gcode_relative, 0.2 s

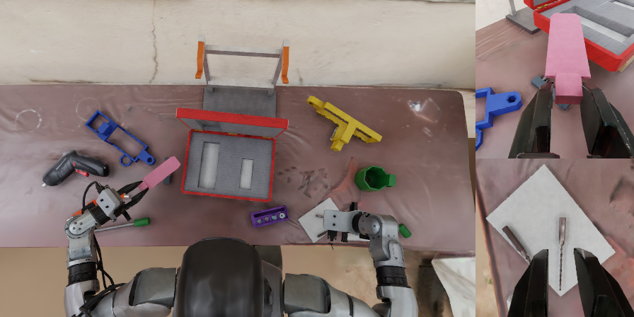R 134 -285 59, 4 33 -94, 99 -10 1, 18. L 201 246 111, 62 -70 -35, -75 -66 -1, 20. Camera 158 2 860, 17 -1 -98, 4 -100 2

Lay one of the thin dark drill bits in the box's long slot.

T1 G91 G1 X0.0 Y-4.8 Z-1.8 A-0.7 B0.2 C0.2 S17.9
T2 G91 G1 X0.0 Y0.0 Z0.0 A0.0 B0.0 C0.0 S0.0
